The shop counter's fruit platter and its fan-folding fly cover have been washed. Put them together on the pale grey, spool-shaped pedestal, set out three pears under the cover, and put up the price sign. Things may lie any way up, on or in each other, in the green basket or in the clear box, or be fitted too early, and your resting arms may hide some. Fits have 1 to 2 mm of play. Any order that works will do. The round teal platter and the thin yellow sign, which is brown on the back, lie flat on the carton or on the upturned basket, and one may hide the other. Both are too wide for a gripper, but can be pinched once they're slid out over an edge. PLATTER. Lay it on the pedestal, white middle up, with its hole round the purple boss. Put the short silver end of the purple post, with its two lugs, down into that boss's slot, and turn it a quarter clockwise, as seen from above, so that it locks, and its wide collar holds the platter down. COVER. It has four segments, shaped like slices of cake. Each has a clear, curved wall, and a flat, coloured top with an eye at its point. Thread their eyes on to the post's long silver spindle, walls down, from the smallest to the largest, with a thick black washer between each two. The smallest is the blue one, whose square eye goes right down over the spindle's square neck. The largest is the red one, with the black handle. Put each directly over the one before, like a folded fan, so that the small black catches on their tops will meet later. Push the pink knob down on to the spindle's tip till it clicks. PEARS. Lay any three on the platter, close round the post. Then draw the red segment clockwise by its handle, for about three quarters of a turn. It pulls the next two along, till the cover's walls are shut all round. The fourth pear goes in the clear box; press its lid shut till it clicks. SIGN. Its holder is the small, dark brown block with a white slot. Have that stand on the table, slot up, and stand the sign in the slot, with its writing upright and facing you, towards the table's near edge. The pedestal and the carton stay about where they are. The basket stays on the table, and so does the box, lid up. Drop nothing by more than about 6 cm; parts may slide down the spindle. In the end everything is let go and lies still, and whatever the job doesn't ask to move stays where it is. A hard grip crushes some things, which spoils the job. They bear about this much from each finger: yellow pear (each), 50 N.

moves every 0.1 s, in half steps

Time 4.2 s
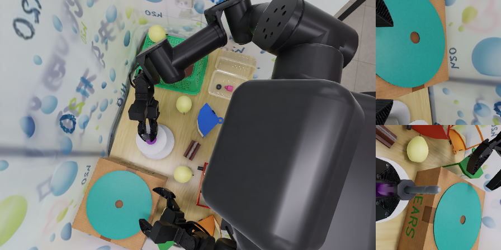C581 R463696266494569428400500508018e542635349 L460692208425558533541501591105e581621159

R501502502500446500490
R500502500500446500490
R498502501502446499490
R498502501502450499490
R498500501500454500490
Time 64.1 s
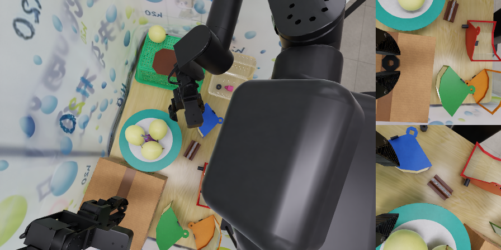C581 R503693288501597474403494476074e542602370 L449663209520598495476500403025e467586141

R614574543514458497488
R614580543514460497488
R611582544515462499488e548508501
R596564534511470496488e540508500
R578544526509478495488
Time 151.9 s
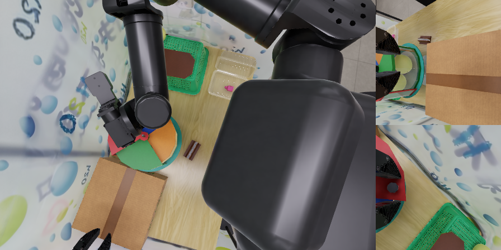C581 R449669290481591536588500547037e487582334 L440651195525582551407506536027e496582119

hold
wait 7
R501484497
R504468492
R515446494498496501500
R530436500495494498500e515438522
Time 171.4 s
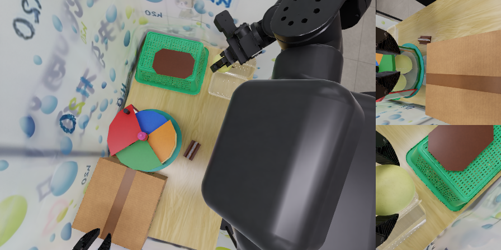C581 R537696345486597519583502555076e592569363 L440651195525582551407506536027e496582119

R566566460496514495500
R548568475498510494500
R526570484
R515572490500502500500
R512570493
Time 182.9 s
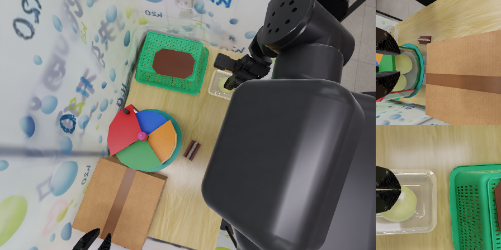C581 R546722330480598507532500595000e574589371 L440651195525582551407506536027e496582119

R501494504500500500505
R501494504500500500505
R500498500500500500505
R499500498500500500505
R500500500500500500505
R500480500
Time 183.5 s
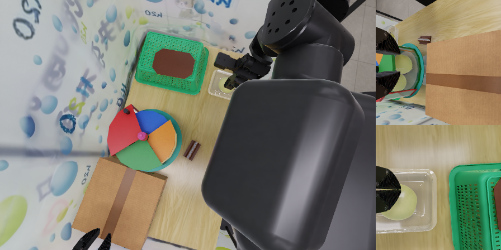C581 R547721331480598507533500595000e575587371 L440651195525582551407506536027e496582119

R500460500
R469454503498484507500
R438456506495468515500
R409470513493454520507
R397484515491444521507
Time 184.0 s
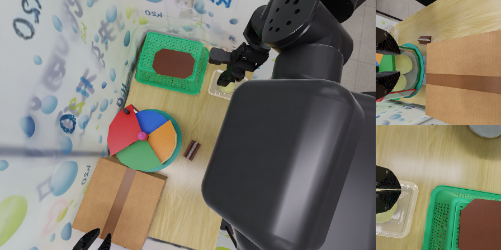C581 R537712330472596496510507599001e579577370 L440651195525582551407506536027e496582119

R394490520494440517512
R400490523495438515510
R400490525495436510516
R404492530498436507512
R401492539503438503517
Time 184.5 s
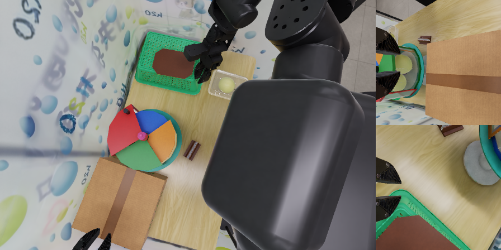C581 R512710334475592469446513583021e572581372 L440651195525582551407506536027e496582119

R405494544506438498512
R399492555509438495518
R398492564512440491513
R388490576519444489513
R384490584524448485508
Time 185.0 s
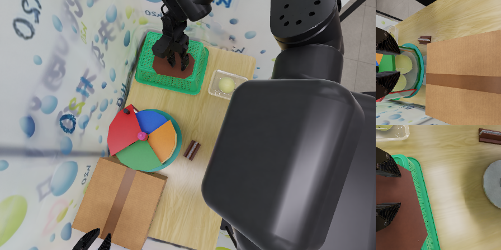C581 R491709348501596471412515546041e556593373 L440651195525582551407506536027e496582119

R377492582526456484500e391576472
R378498584530460482500e382574459
R415520551521476488500
R444530532514488493500
R479520519507494495500
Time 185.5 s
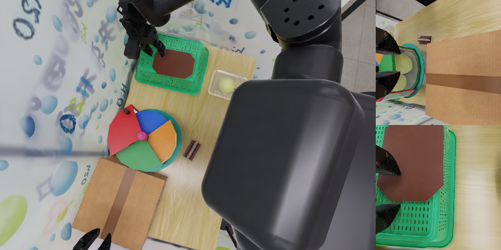C581 R467711365520598496404520520046e530608365 L440651195525582551407506536027e496582119

R493506505
hold
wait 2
R502506499
R501512497
R503512497
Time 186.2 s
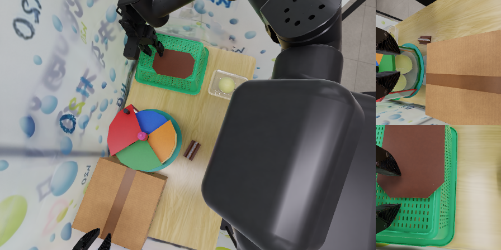C581 R466712366520598496404520520046e529609364 L440651195525582551407506536027e496582119

R506514493
R505516496
R505516496
R503514497
R503512497
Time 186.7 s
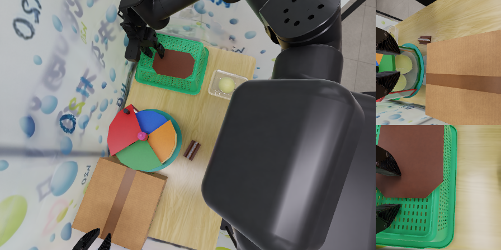C581 R466715366520598496404520520046e528610363 L440651195525582551407506536027e496582119

R503512497
R504512499
R503512497
R500500500
hold
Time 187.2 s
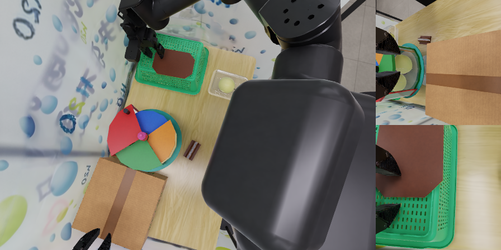C581 R466716366520598496404520520046e528611362 L440651195525582551407506536027e496582119

hold
hold
R509502496
R516502492
R525504493500504500500
R527506492499506498500
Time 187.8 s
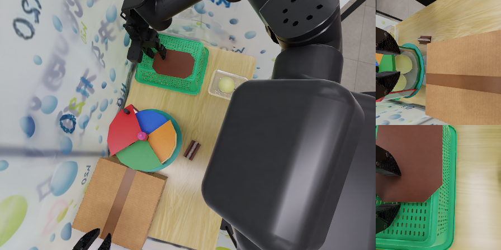C581 R469716365520598496404520522046e530610364 L440651195525582551407506536027e496582119

R530510495499508498500
R532510494497510499500
R540508493499510496500
R543506495499510496500
R541506491499510498500
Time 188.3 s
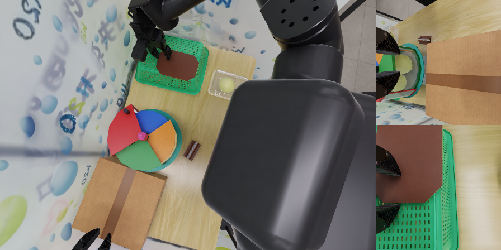C581 R475716365518598494407519530046e536609366 L440651195525582551407506536027e496582119

R542504493499510498500
R540502492499510496500
R538504492499510496500
R535506491499510498500
R535504491499512498500
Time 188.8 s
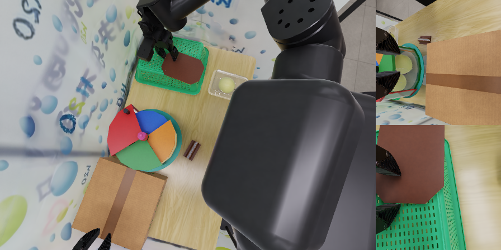C581 R481716364518598492409520538046e541607368 L440651195525582551407506536027e496582119

R534504489499510498500
R531504491499508498500
R526504490499506498500
R519502493
R517502494499504498500
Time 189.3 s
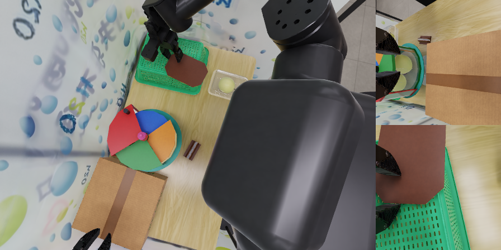C581 R487716362518598491412520544046e545605369 L440651195525582551407506536027e496582119

R519502493
R521502494499506498500
R519502495499506498500
R513502495
R507502497
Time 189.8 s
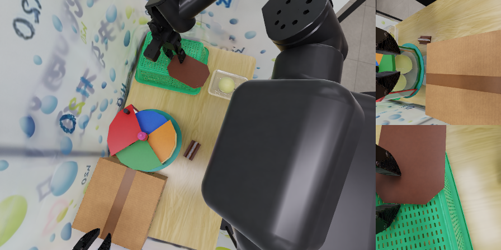C581 R490716361518598491414520547046e547605370 L440651195525582551407506536027e496582119

R505502496
R505504496
R500500500
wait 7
R496486500
R492470501501500502500
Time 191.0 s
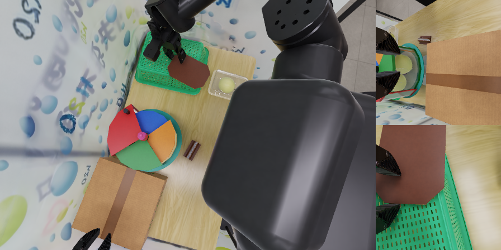C581 R490715361519598490414521547046e548604370 L440651195525582551407506536027e496582119

R515462477517504522500
R541462455530508540500
R567472428529504538494
R552482446520500525494
R558480440521502528495
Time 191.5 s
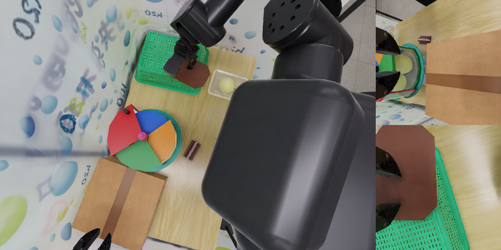C581 R497708352492599510416487552042e559596372 L440651195525582551407506536027e496582119

R563474440534508545494
R584472417541508553495
R591470412550508560494e550610456
R603466404558510570500e579646426
R610468399566514578500e620672387
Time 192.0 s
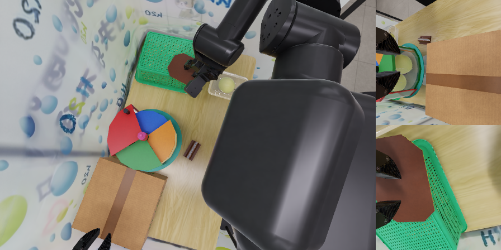C581 R504707343464588532428452551035e563604370 L440651195525582551407506536027e496582119

R620470397570516585500e674678337
R626484403574520590500e697668298
R640504411572524584500e698640270
R636546430557524560500e646596285
R589568458546516549500e578572308
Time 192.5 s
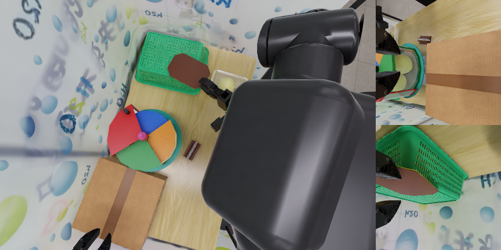C581 R516707330432529567480404521034e591634335 L440651195525582551407506536027e496582119

R548574480523508521500e527544379
R518556504509504501500
R500522511
R496504506
R496498501
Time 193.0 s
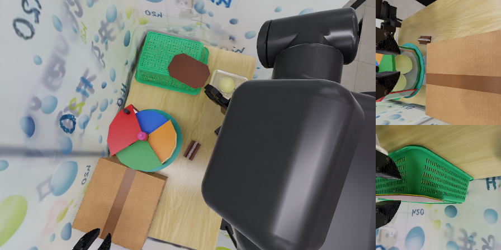C581 R522719328432516572489401511034e593641319 L440651195525582551407506536027e496582119

R496498501
R496498501
R497498503
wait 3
R487496516
R474492529
R471492532
R478496526e511496489
R479498523e516496481
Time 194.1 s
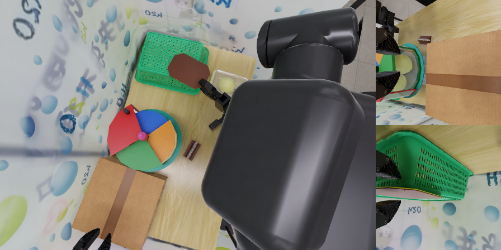C581 R515717334432515571490401511034e592640321 L440651195525582551407506536027e496582119

R491502522
R494502513500502500466
R498500505500500500466
R500500500498500501476
R502504499497502499494
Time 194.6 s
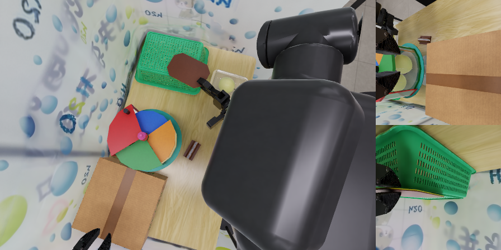C581 R514716336432514572491401511007e593640321 L440651195525582551407506536027e496582119

R504508499497502499494
R506508498499500498494
R506508498
R504506499
R504504499
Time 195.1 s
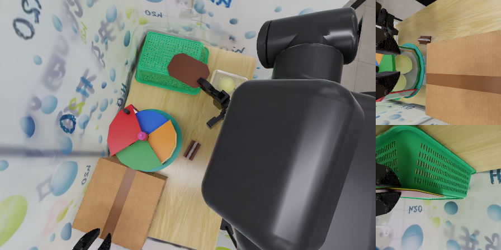C581 R514717336432514572491401510007e594640321 L440651195525582551407506536027e496582119

R504504499
R504504499
R504504499
R504504499
R504504499
R504488499
R504472499
R511456483493492505494
R517446470486486509495e552452519
R529450451478474515500e559434533
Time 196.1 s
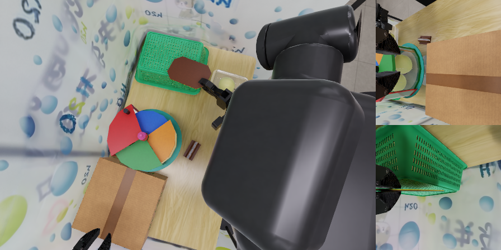C581 R516708332426517565493402518003e599633326 L440651195525582551407506536027e496582119

R536452442473466519500
R537464445471458515500
R535470444469454514498
R531484452471452507498e494436570
R529494459471452502498e485444563
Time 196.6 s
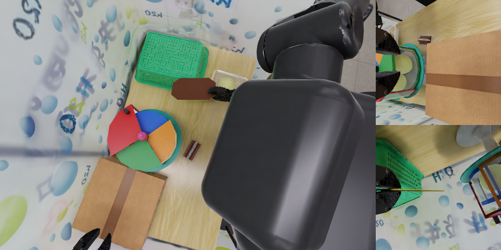C581 R523702318407521530493410542003e603617342 L440651195525582551407506536027e496582119

R527502469469454497498
R521508471469454492498
R514510474469454490498
R508512476468456489498
R501514480469458486498
